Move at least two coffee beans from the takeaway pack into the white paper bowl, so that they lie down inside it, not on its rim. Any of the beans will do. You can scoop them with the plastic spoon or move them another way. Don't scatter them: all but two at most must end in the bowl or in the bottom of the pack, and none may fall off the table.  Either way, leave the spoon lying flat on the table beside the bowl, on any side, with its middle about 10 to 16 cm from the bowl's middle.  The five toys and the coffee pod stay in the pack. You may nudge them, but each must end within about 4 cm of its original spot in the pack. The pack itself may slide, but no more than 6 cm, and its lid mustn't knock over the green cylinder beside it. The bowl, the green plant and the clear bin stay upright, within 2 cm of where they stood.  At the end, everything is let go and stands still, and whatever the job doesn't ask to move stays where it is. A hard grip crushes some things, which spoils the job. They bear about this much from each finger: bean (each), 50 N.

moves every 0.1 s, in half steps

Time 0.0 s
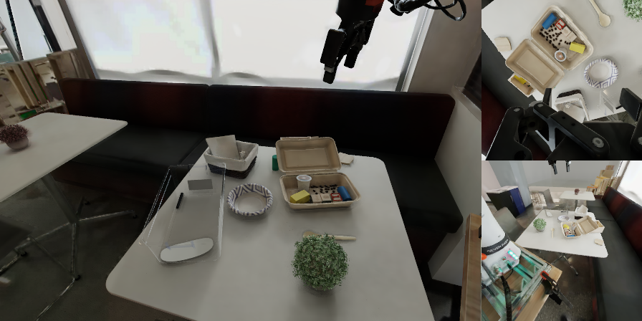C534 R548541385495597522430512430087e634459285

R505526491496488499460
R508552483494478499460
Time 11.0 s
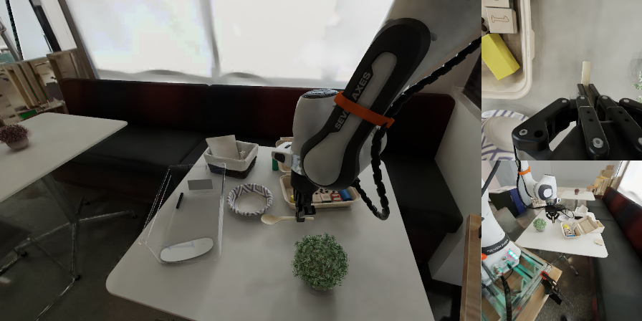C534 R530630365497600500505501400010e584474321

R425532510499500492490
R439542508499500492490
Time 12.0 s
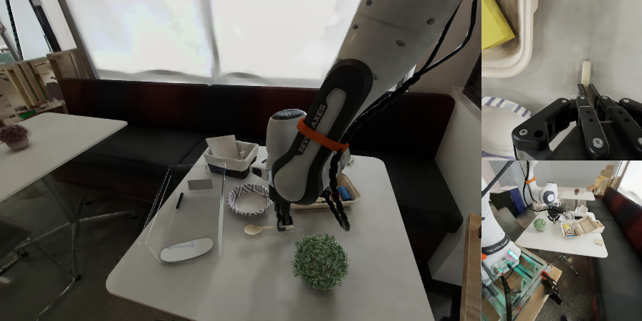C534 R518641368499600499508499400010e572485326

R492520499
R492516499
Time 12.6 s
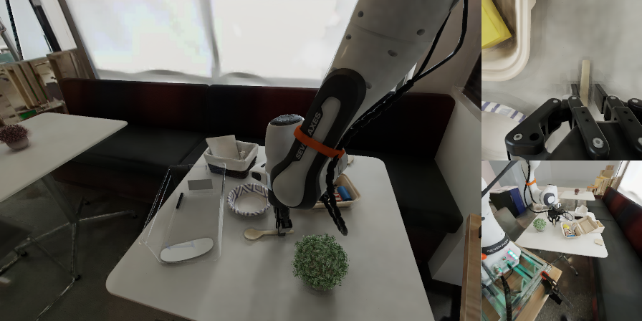C534 R518644368500600499509499400026e570487326

R494502499
R494500499
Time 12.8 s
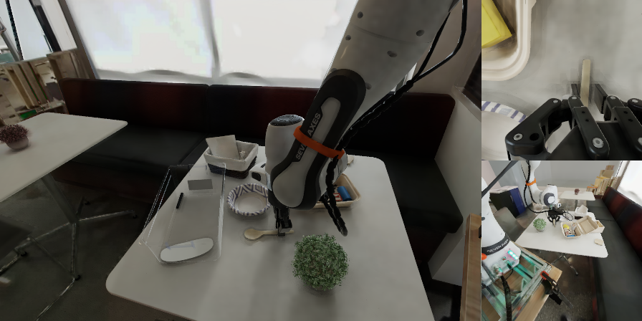C534 R517644368499600499509499400025e570487326

R494500499
R496500499
R496500499
R496500497
R496500497
R496500499
R496500499
R496500499
R496500499
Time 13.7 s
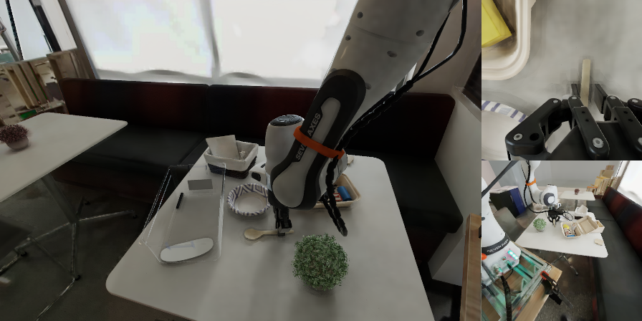C534 R517644368499600499509500400025e570487326

R496500499
R496500499
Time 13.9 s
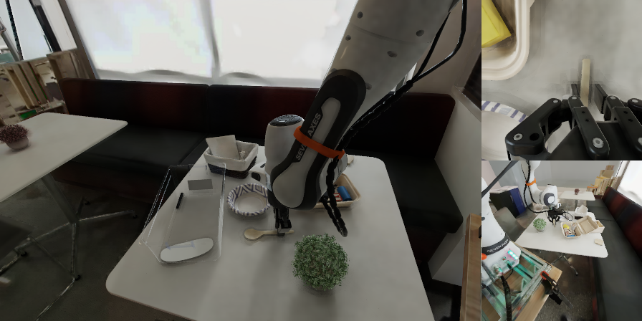C534 R517644368499600500508500400025e570487326

hold
hold
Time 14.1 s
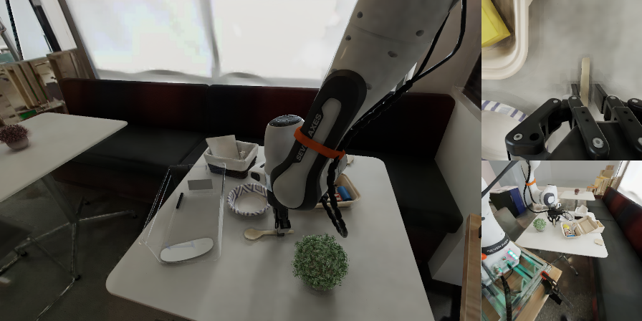C534 R517644367500600500507500400025e570487326

hold
hold
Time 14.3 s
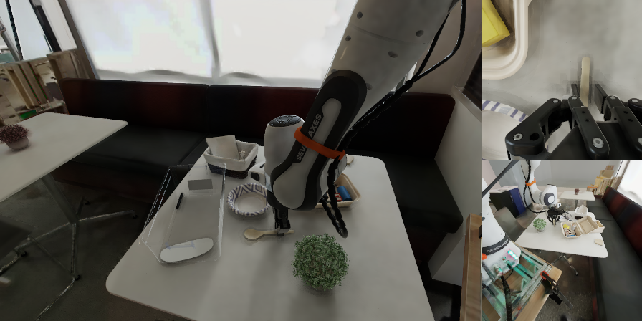C534 R517644367500600500507500400025e570487326

hold
R500478500
R500456500
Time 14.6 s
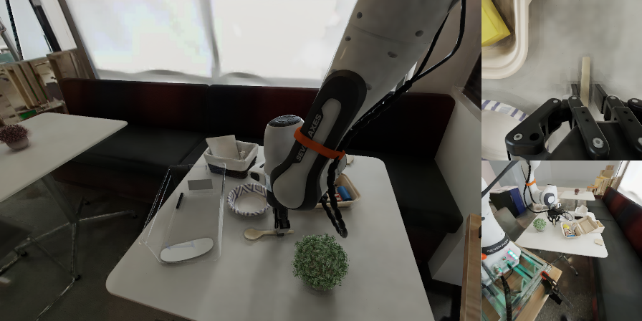C534 R516644368499600500507500400025e570487326

R511418509500508498500
R524386515500516498500
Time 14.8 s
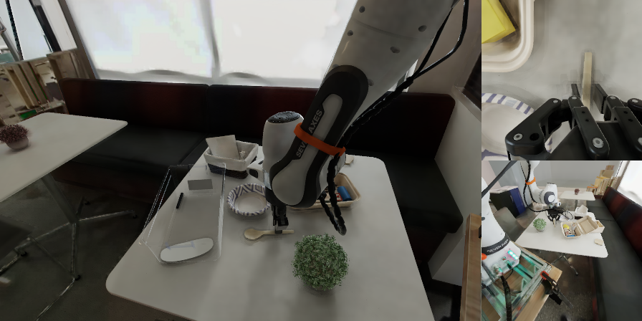C534 R515641369499600501505501400025e572485326

R555374535497524496500
R583374549497530496500
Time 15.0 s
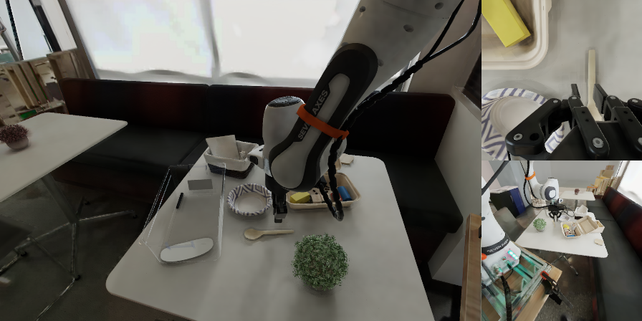C534 R517633373499600502499502400025e576481324

R600402553496532497500
R604430551496530499500
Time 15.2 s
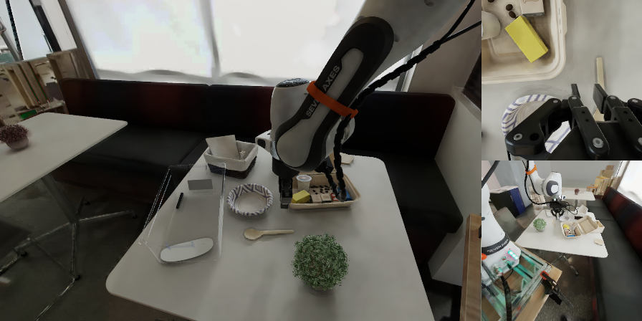C534 R521627378499600502492502400025e580477323

R599452545494528499500
R594470542494526499500
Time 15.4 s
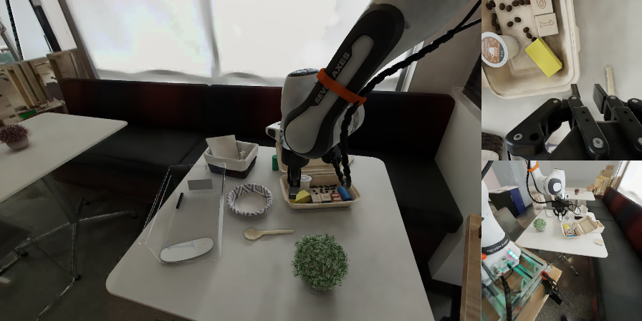C534 R528623383499600503485503401025e583475324

R588476543494526499500
R582478541494526499500
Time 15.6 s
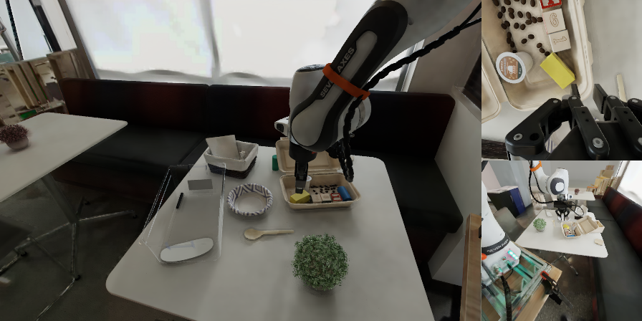C534 R535623390500600503478503403025e586474325

R581482544494528501500
R579484544492530501500
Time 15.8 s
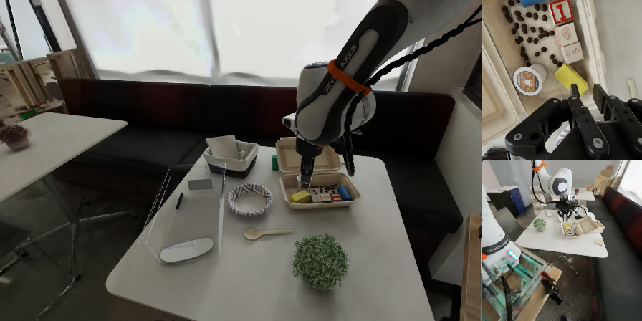C534 R541622395501600503471503404025e587474327

R570486541492528501500
R562494540492524501500
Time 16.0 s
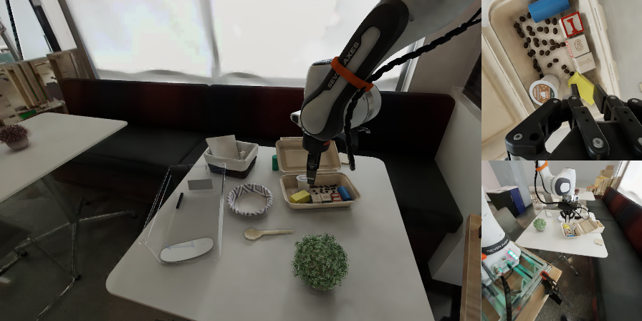C534 R546622399501600503465503406025e589474328

R549500538492518503500
R539504533494514503500
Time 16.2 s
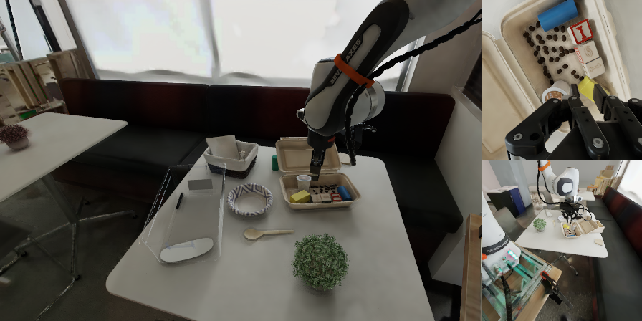C534 R549622401501600503461503408025e590474329

R527506521494510501500
R516516516494504501500
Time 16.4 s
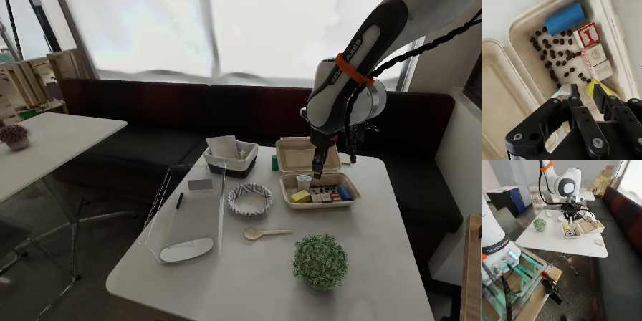C534 R552622404501600503458503409025e590475331

R510520513494502501500
R508522513494500501500
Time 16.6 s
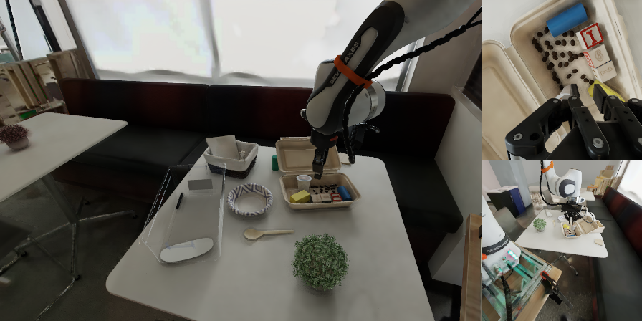C534 R552624405501600503457503410025e589476332

R506522513494500503500
R506518513494498503500
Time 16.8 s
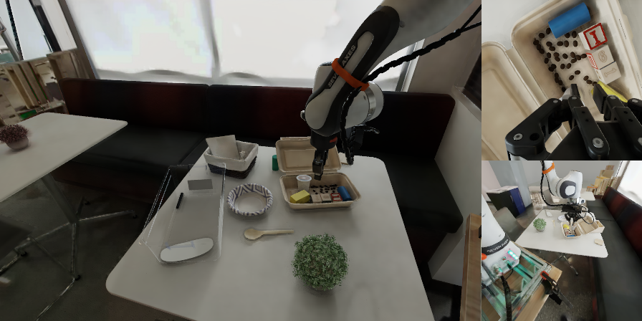C534 R553625406502600502456503410025e589477333

R501518510494498503500
R499518508495496505500
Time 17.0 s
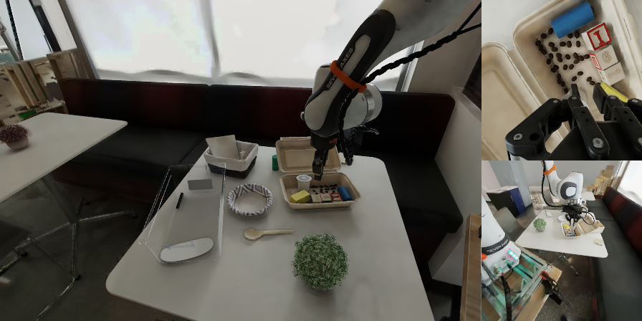C534 R553627407502600502456503410025e588478334

R497518506495496505500
R497514504497496504500
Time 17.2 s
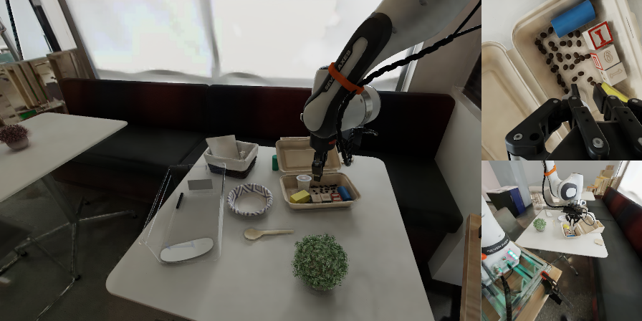C534 R553628407502600501456502410025e587479335

R499510504497496504500
R498504502497496504500
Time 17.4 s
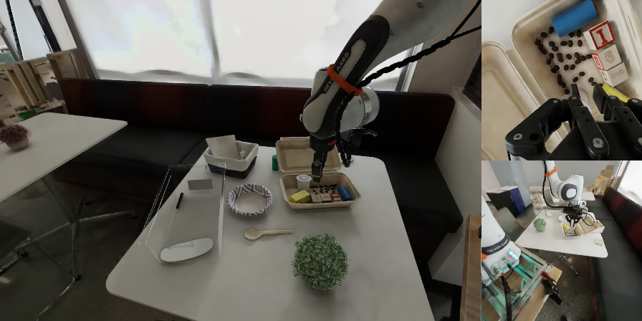C534 R553629408502600501456502410025e587479335

R498502500497496504500
R498500500497496504500
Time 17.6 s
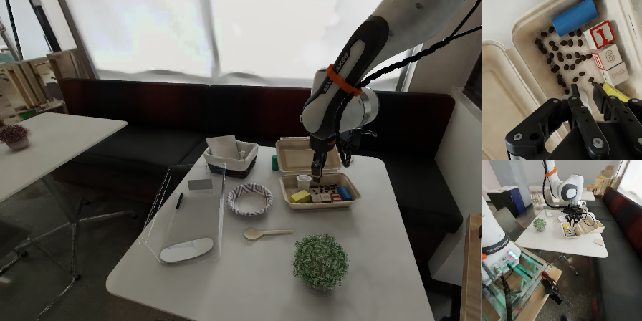C534 R553629408502600501456502410025e587479335

R500500500497496504500
R500500500497496504500
R500506500497496504495
R500512500497496504495
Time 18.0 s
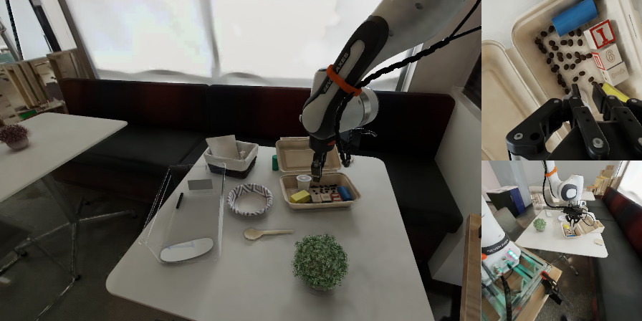C534 R553629408502600501456502410022e587480336

R500514500497496504500
R498516502497498504500
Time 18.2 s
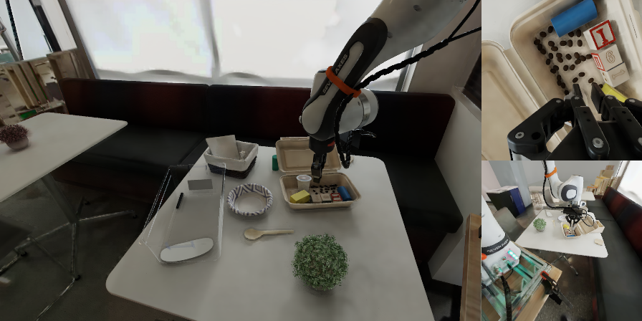C534 R553630408502600501456502410020e587480336

R498518502497498504500
R498516502499496504500
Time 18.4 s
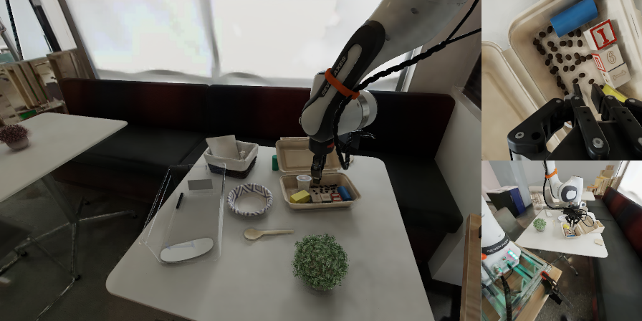C534 R553631408502600501456501410020e586481337

R498518502499496504500
R498518502499496506500
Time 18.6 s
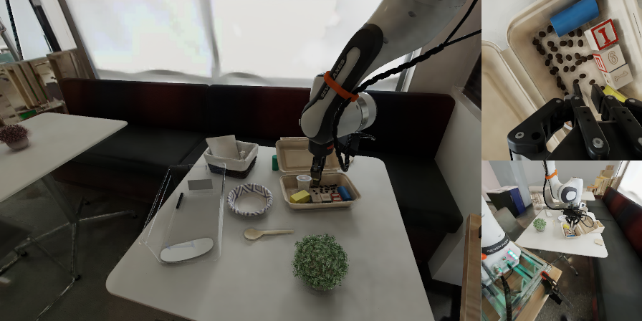C534 R553632408502600501456502410020e586482337

R498516502497496506500
R501516504497496506500
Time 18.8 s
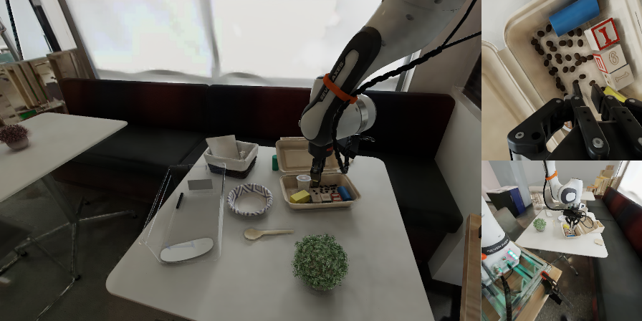C534 R553634407502600501456502410020e585482338

R501516504497498504500
R501514504
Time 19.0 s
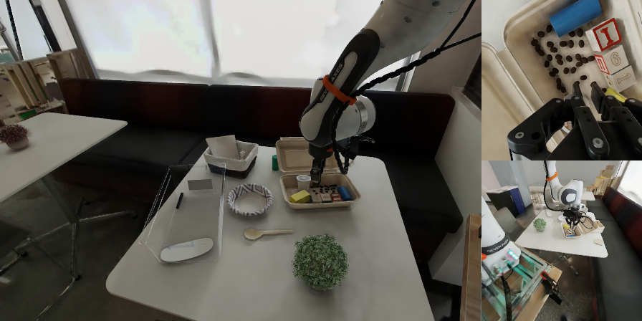C534 R553635408502600500456501410020e585483339

R498516502
R498518502499496504500
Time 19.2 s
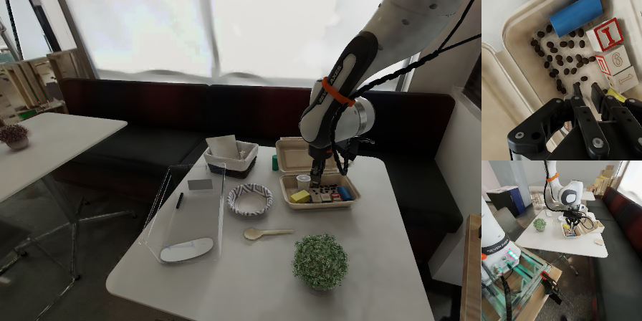C534 R553636408502600500456501410020e585484339

R498516502499496504500
R498518502499496504500
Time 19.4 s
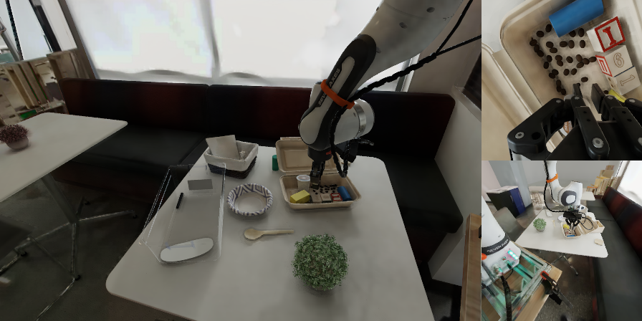C534 R553637408502600501456502410020e584484340

R500518502499498506500
R500514502499498506500
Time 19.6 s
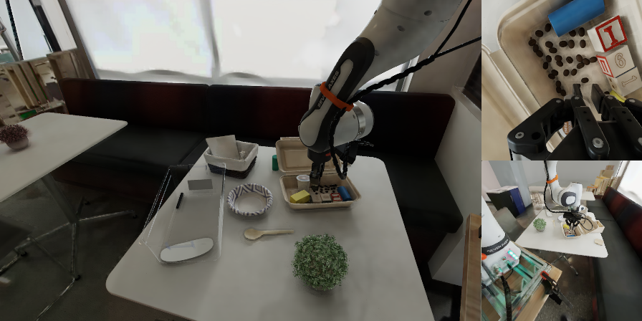C534 R553638408502600501456502410020e584485340

R500516502497498504500
R500516502497496504500
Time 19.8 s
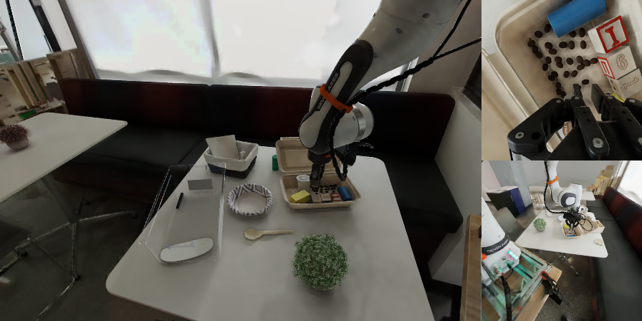C534 R553639408502600501456501410020e583486341

R498514502497496504500
R498514502499496504500
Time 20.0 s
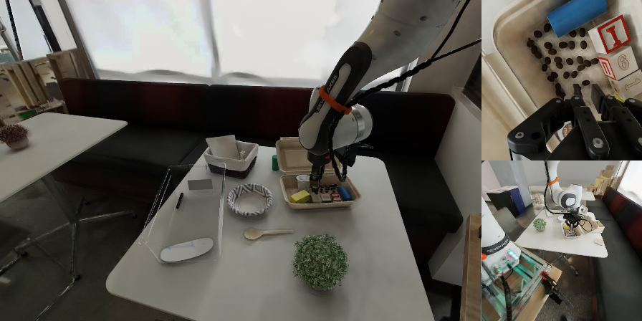C534 R553640408502600500456501410020e583487341

R501514504499496504500
R500512502499496504500
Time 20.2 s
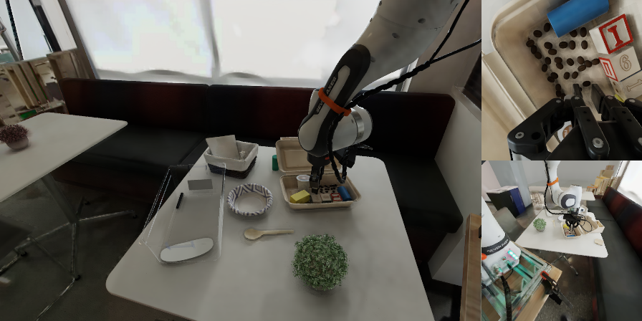C534 R553641408502600501456502410020e583487342

R500512502499496504500
R500512502499498506500
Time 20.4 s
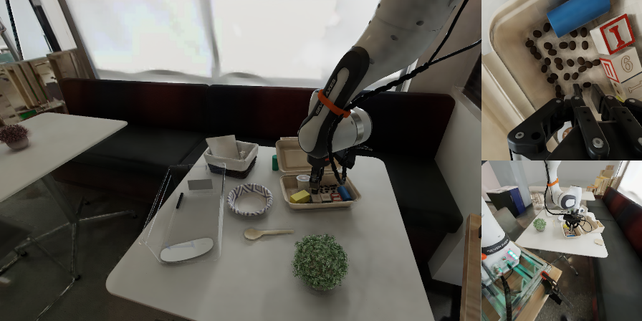C534 R553642408502600501456502410020e582488342

R500512502497498506500
R501512504497498504500
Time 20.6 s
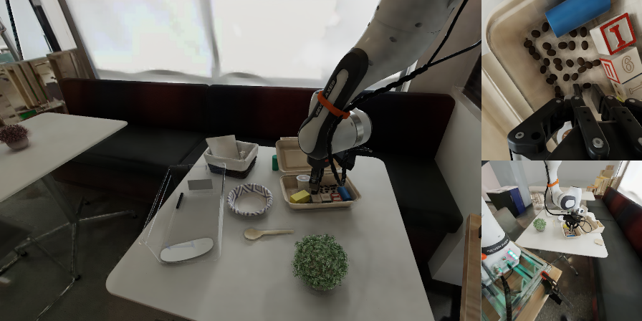C534 R553643407502600501456501410020e582488342

R501512504497496504500
R500514502499496504500
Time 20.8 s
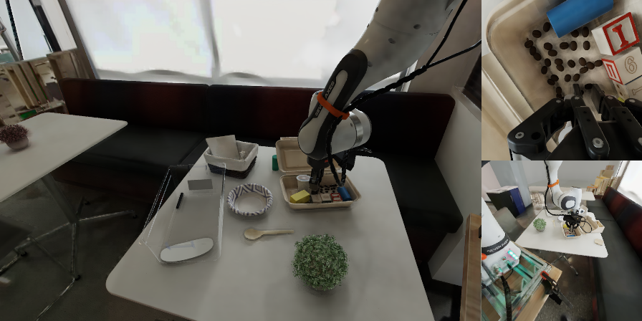C534 R553644408502600501456501410020e582489343

R500514500499496504500
R500516500
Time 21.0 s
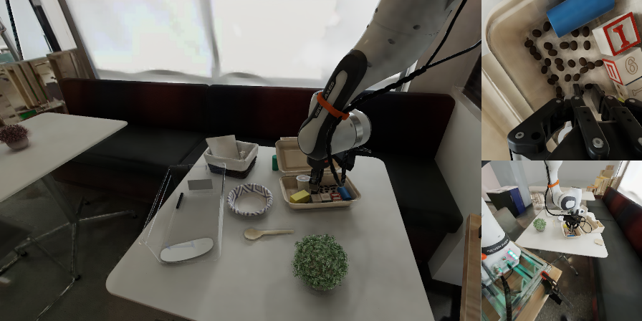C534 R552644408502600501456501410020e582489343

R500520500
R500524500
R500500500500500500500
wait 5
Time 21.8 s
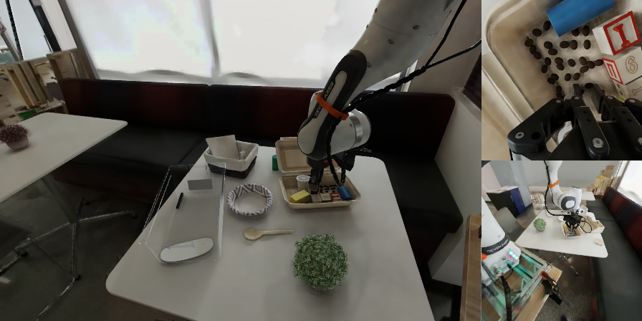C534 R552644408502600501456502410020e582489343

hold
hold
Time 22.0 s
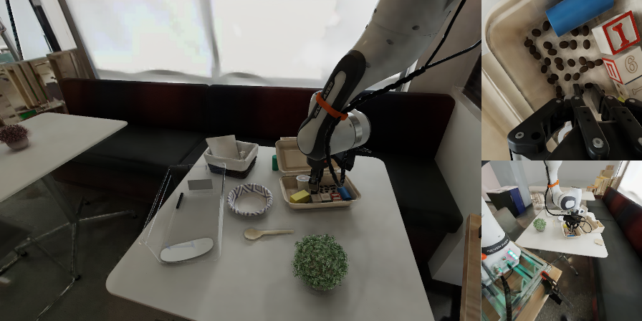C534 R552644408502600501455502411020e582489343

hold
hold
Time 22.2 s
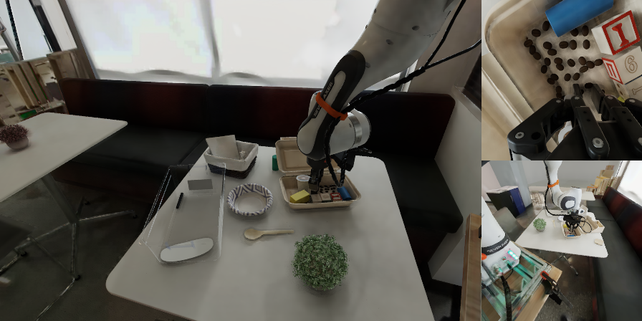C534 R552644408502600501455502411020e582489343

hold
R502502500500498500479
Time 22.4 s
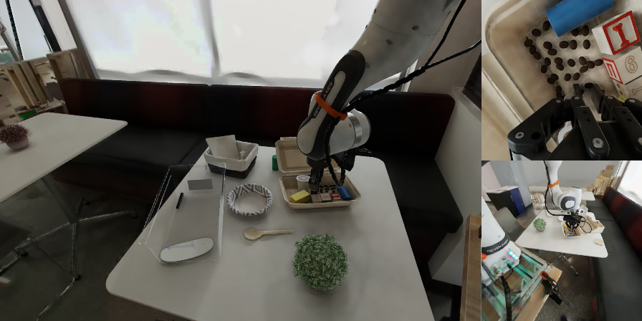C534 R552644408502600501456502410018e582489343

R502502500500498500479
R502502500500500500483
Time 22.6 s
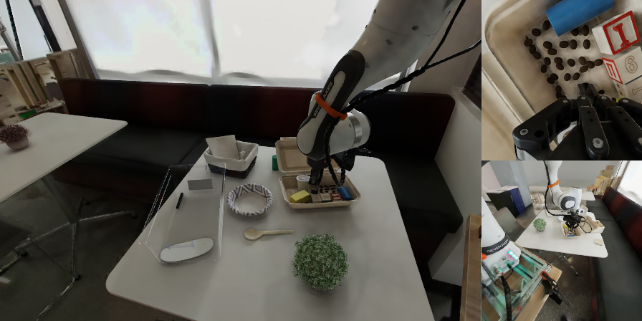C534 R552644408502600501456502410008e581489343

R502500500500500500492
R502500500500500500492
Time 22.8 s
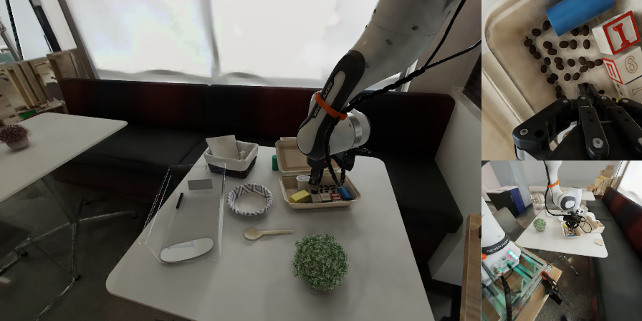C534 R552644408502600501456502410008e581489343

R502500500500500500492
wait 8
R502478500
R502454500
R485416496
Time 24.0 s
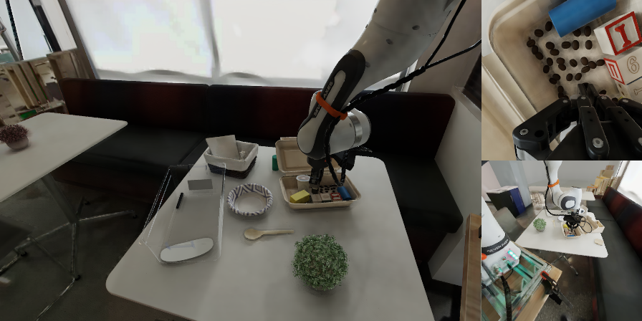C534 R553644408502600501456502410008e582489343

R468378490
R442378477
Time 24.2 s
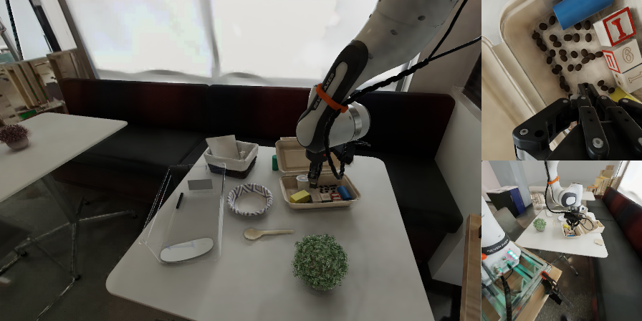C534 R551639410501600502457502410008e582487340

R425394470
R417420465
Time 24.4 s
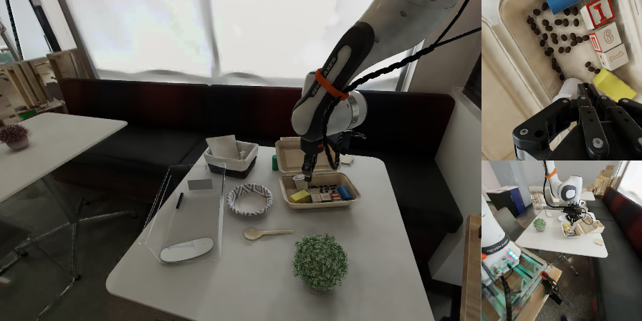C534 R546630409500600502458502409008e583482336

R440450472
R439472478497504496492
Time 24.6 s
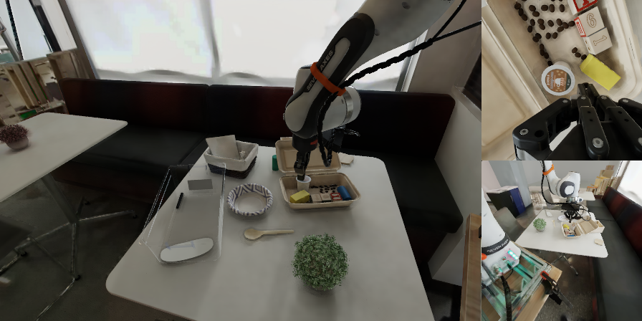C534 R538626406499600501458501409008e583481333

R435484482497504496492
R421488484497504496492
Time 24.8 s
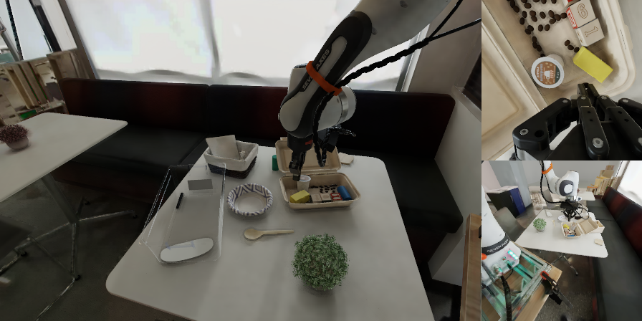C534 R533625404499600501458501409008e581481332

R432492489497504496492
R426498488497504496492
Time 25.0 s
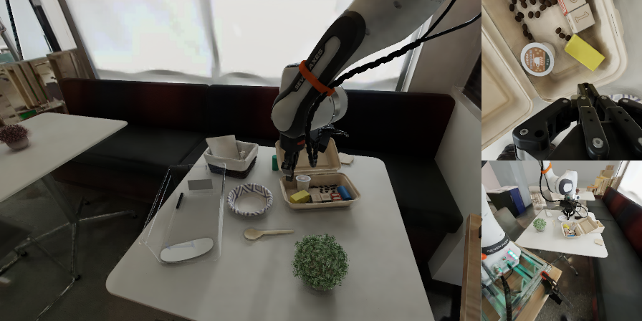C534 R528624403499600501458500409008e580482331

R420504489499506496492
R410504488499506496492
